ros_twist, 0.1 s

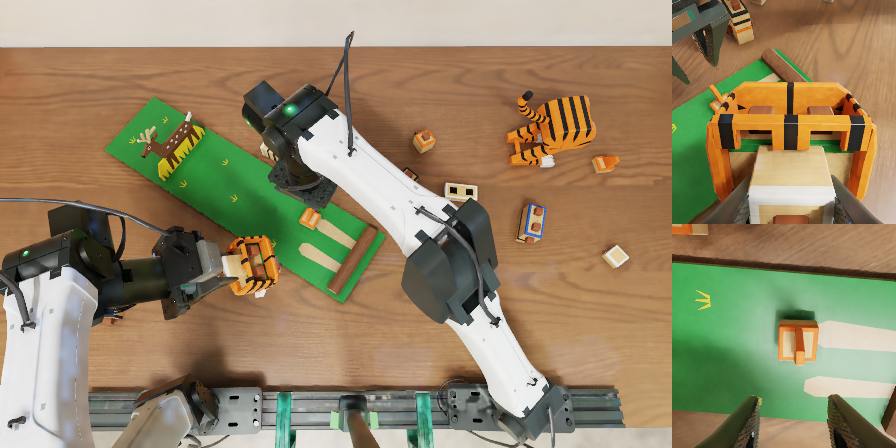R 348 78 107, 0 3 -100, -47 -88 -3, 34. L 202 188 189, 25 -77 -59, -95 -30 -1, 31. Camera 65 33 784, 33 -1 -95, -1 -100 0

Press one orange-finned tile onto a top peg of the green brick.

right_twist: {linear: {x: 0.000, y: 0.000, z: 0.000}, angular: {x: -0.05, y: -0.01, z: 0.05}}
right_gripper: {position: 0.034}
left_twist: {linear: {x: -0.003, y: 0.003, z: 0.003}, angular: {x: 0.00, y: 0.00, z: 0.00}}
left_gripper: {position: 0.000}
